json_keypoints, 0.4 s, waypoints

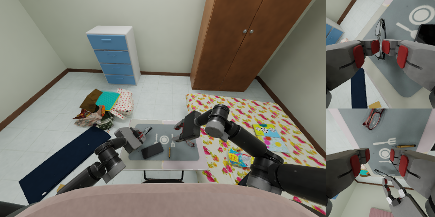R 455 -89 110, 23 34 -91, -96 24 -15, 69. L 480 160 60, 57 -18 -80, -70 -62 -36, 10. Base. Camera 78 2 829, 65 -1 -76, -1 -100 0
{"right": {"points": [426.9, -129.8, 219.3, 497.5, -99.6, 116.8, 412.2, -77.8, 103.2]}, "left": {"points": [411.9, 182.4, 156.6, 469.8, 151.3, 55.1, 490.6, 169.6, 65.7]}, "base": [0.0, 0.0, 0.000]}

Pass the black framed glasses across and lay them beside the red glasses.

{"right": {"points": [426.9, -129.8, 219.2, 498.0, -99.8, 116.8, 411.4, -77.6, 103.1]}, "left": {"points": [413.3, 175.1, 158.7, 472.1, 141.4, 58.6, 493.5, 158.7, 69.7]}}
